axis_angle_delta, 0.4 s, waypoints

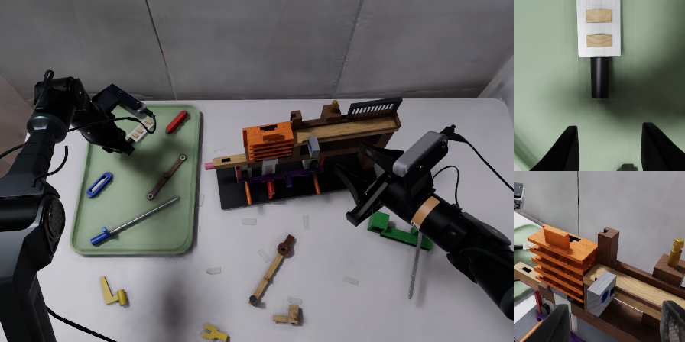R 354 -148 266, 74 62 -27, 65 -76 5, 51. L 503 322 61, 12 -8 -99, -58 -81 0, 35. Camera 67 12 864, 41 -1 -91, -1 -100 0

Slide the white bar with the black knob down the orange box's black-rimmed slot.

right position: -0.3 0.9 0.7; rotation: 0.61 -0.48 0.63 2.2; gripper: 5.2
left position: 0.7 0.0 -0.3; rotation: -0.50 -0.70 0.50 2.2; gripper: 3.5
